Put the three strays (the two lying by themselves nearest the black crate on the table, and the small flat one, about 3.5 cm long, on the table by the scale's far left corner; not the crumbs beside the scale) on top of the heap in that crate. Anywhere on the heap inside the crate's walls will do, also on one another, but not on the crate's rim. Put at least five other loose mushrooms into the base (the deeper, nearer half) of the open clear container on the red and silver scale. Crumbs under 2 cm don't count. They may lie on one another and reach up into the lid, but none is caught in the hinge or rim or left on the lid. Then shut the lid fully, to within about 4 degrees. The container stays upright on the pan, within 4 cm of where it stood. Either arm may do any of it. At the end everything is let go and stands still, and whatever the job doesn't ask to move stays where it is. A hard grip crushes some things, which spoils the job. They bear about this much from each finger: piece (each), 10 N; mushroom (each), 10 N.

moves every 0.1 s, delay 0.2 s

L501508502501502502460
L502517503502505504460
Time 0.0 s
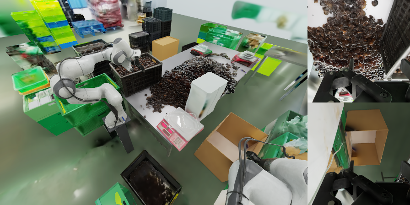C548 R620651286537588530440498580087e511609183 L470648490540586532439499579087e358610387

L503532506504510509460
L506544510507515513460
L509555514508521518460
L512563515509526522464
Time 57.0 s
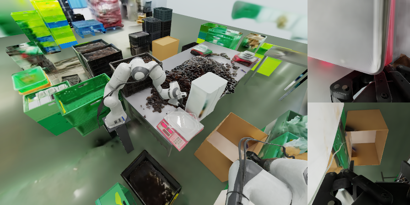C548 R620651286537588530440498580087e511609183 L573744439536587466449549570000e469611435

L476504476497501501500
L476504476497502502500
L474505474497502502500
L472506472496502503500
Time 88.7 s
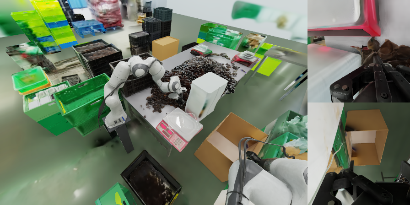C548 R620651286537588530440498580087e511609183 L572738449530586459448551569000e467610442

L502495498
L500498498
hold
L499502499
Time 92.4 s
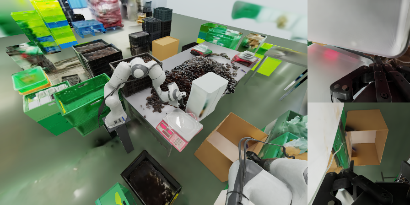C548 R620651286537588530440498580087e511609183 L578742441546585476447549569000e468611439

L519499514502498497500
L519499514502498497500
L521499515502498497500
L524499517502498497500
L526499519502498497500
L526499519502498497500
L525499518502498497500
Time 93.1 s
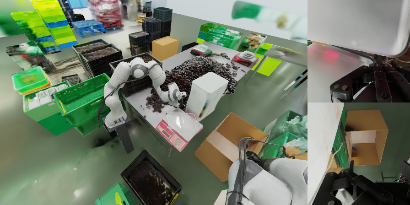C548 R620651286537588530440498580087e511609183 L578742441546585476447549569000e469611438

L523499516503499498500
L521499514502499498500
L520499513502498498500
L520499513502498497500
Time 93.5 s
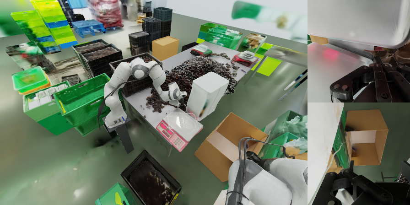C548 R620651286537588530440498580087e511609183 L579742442546585476447549570000e469612439

L519499512502498497500
L517498511502499497500
L516498510502499498500
L516497510502499498500
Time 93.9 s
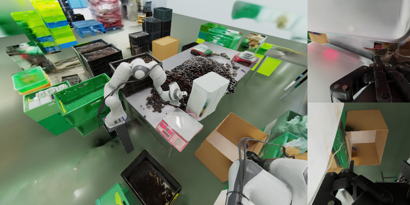C548 R620651286537588530440498580087e511609183 L580742443546585476447549569000e470612439

L515497510502499498500
L515497509502499498500
L515497509502499498500
L515497509502499498500
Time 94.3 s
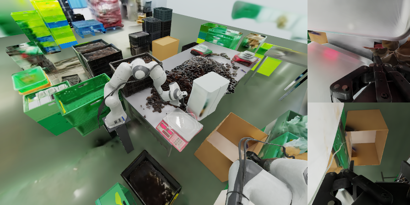C548 R620651286537588530440498580087e511609183 L581742443546585476447548570000e470613439

L510498505503505497500
L504499502505511496500
L499499498506517496500
L495500495506520496500
L494500494504517497500
L494501494504518497500
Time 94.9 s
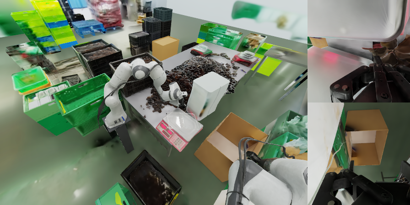C548 R620651286537588530440498580087e511609183 L581742443546585476455546576000e470613439

L494502495504521497500
L494503495505523497500
L495504496505525496500
L497504496505525496500
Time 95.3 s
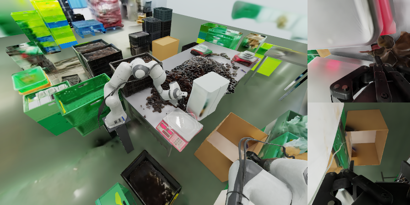C548 R620651286537588530440498580087e511609183 L580742443544585473467544584000e470613440

L498504496505525496500
L500505496503518496500
L502506495502512497500
L502507496500507498500
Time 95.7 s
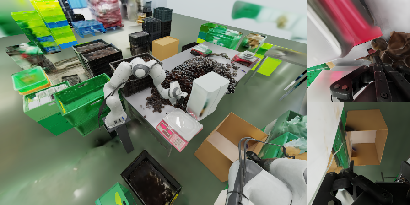C548 R620651286537588530440498580087e511609183 L578744443540586468491538592000e469613443

L502509497500505499500
L502508498500504499500
L502508499500503499500
L501507499
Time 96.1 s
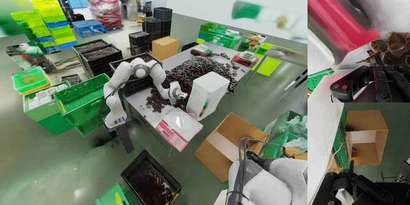C548 R620651286537588530440498580087e511609183 L578745442539586467497537593000e470614443

L501507500
L501506501
L501506501
L501505501
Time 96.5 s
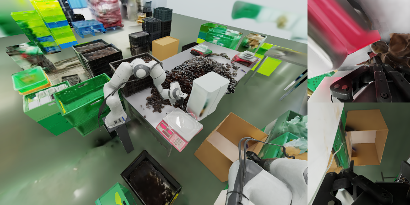C548 R620651286537588530440498580087e511609183 L578746442539586467497537593000e470614444

L501505501
L501505501
L501505501
L501505502
L501504502
L501504502
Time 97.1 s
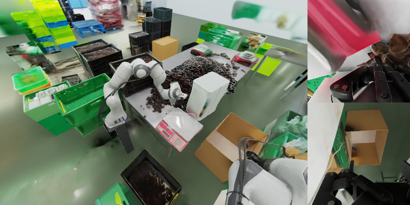C548 R620651286537588530440498580087e511609183 L578746441539586466499537593000e470615444

L501504502
L501503502
L501503502
L501503501
L502502499
L502503498
L503503497
L503503498
L503503498
L503503498
L503503498
L503503498
L502503498
L503503498
L502503498
L501502499
L500501499
L499502499
L498502498
L496503498
L495503497
L494503497
L493503496
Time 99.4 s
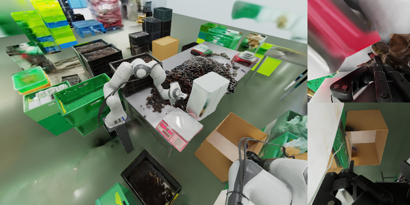C548 R620651286537588530440498580087e511609183 L578746441539586466499537593000e470615444

L492504496
L491504495
L491504495
L491504495
